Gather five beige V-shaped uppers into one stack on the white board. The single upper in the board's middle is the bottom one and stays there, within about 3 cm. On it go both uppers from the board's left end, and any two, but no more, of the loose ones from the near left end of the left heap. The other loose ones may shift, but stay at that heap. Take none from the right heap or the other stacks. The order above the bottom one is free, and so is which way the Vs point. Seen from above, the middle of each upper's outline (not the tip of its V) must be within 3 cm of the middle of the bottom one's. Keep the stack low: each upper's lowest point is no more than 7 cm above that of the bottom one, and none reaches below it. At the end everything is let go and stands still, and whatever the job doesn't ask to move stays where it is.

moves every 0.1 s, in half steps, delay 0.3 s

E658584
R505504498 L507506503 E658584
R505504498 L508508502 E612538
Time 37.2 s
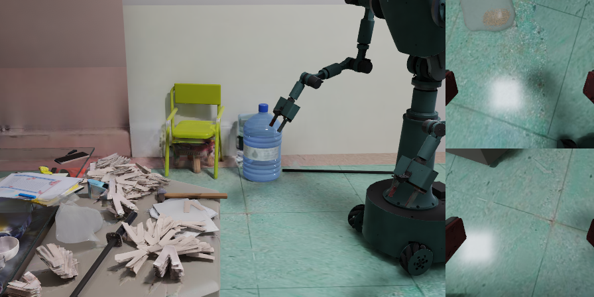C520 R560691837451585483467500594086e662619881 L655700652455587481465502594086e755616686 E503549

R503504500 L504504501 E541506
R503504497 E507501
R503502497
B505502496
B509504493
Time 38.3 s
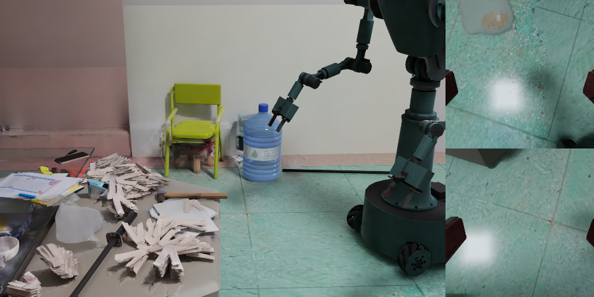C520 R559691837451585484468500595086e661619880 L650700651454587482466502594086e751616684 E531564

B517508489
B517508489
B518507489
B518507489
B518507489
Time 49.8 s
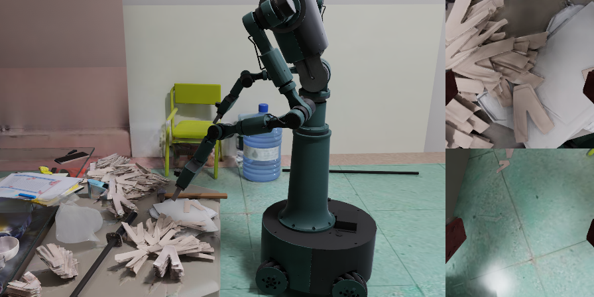C520 R488691870450585515529500596086e596619846 L456700666452587512527502596086e557616634 E531564

B518506490
B518507490
B518507490
B518507489
B518506489
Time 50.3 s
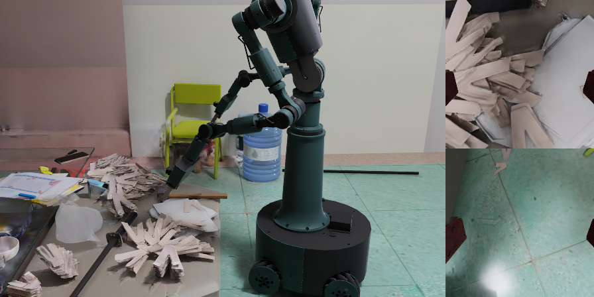C520 R486691873451585517532500595086e593619846 L448700669453587513529502596086e548616635 E531564

B518506489
B513504492
B509503496
hold
hold
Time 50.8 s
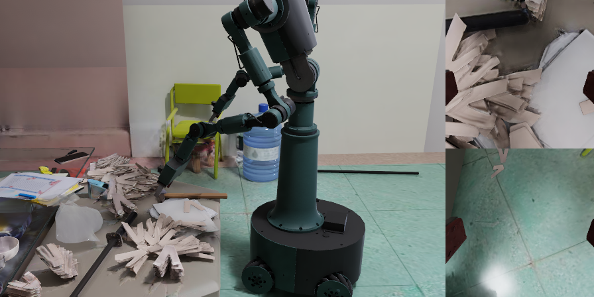C520 R484691875451585518534500594086e590619845 L440700673453587514532502595086e540616636 E531564

hold
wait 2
L515508497499496496500
L528514491497492493500
L550526485498484487500
L569536480497478481500
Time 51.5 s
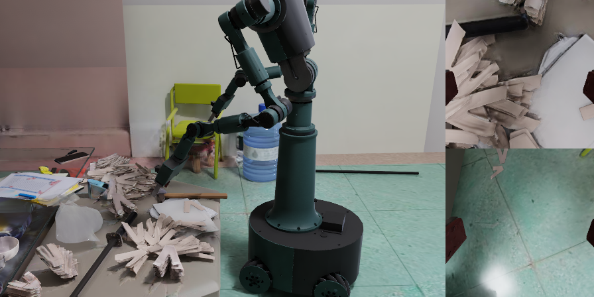C520 R483691876451585518535500594086e589619845 L438700673453587514532502595086e538616636 E531564

L584542475496474477500
L595548471498470475500
L588544473500474478494
L573536479499478482494
L549526487501484486500
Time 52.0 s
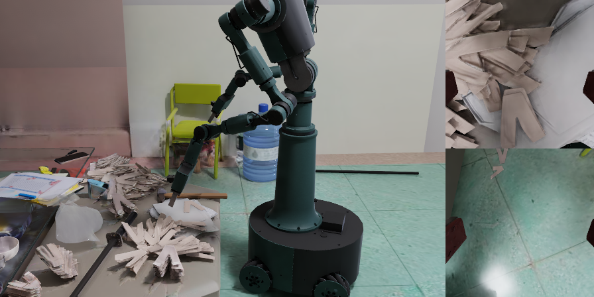C520 R483691876451585518535500594086e589619845 L455709668466594504513500599086e545615643 E531564

L532516492501490492500
L515508495501494496500
L504502499
hold
hold
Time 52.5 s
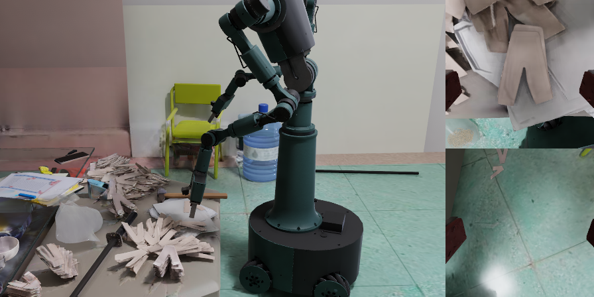C520 R483691876451585518535500594086e589619845 L470717663479598500497499600081e549614647 E531564

hold
L501518504
L503534507
L503550507498502500500
L500562510
L495552507
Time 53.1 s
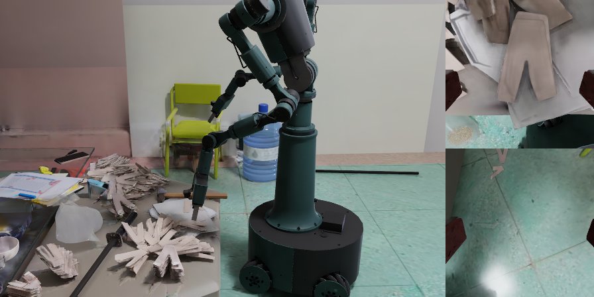C520 R483691876451585518535500594086e589619845 L471720663480598500497500600081e548614648 E531564

L493540503
L494524501
L496514501
L498506500
hold
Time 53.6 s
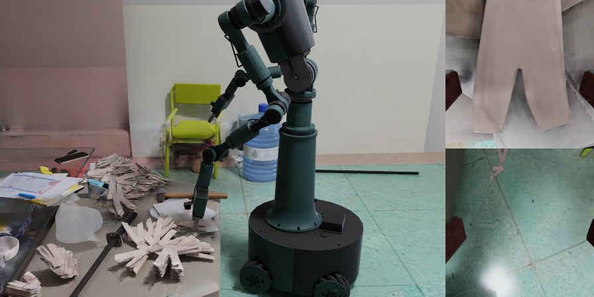C520 R483691876451585518535500594086e589619845 L471733665480598499497500600081e542616651 E532564

hold
hold
L500500500500500500495
L500500500500500500495
L500500500500500500489
L500500500500500500489
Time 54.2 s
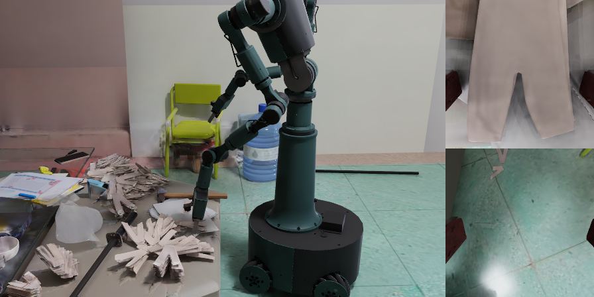C520 R483691876451585518535500594086e589619845 L471734665480598499497500600079e541617651 E532564

L500500500500500500489
L500500500500500500489
L500500502500500500489
L500500500500500500495
L500500500500500500495
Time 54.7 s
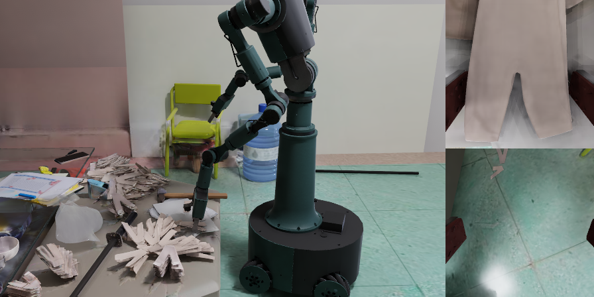C520 R483691876451585518535500594086e589619845 L471734665480598499497500600065e541617651 E532564

L500486500500500500495
L500472500500500500505
L502458509
L501446516
L503458519
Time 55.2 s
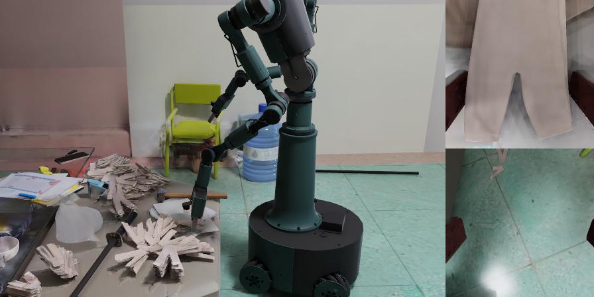C520 R483691876451585518535500594086e589619845 L469732665479598499497500600065e542616651 E532564

L503474517
L500488510
hold
hold
hold
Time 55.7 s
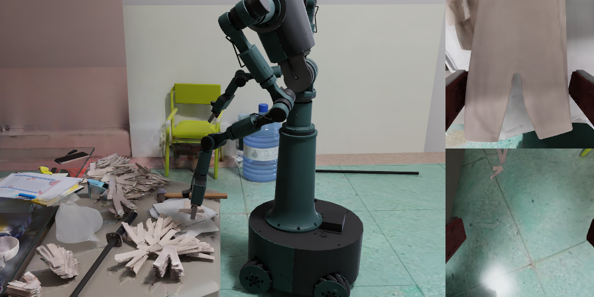C520 R483691876451585518535500594086e589619845 L469722668479598499497500600065e546615652 E532564

L498500520502518498500
L497502538503534496500
L495502562503552494500
L492502580502566490500
L489502583502570490500
L488502585502570490500
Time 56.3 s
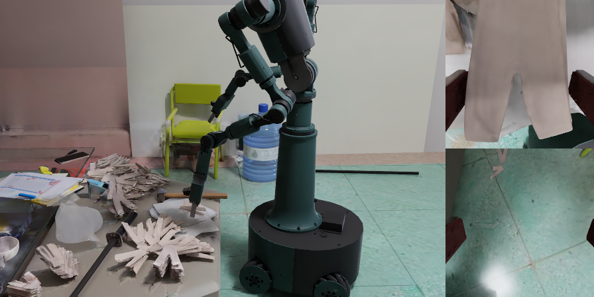C520 R483691876451585518535500594086e589619845 L470722675482598504516499599065e543616649 E532564

L487502583498570491500
L487502583498570491500
L485508581498566491500
L484514578495564493500
L487526548497538495500
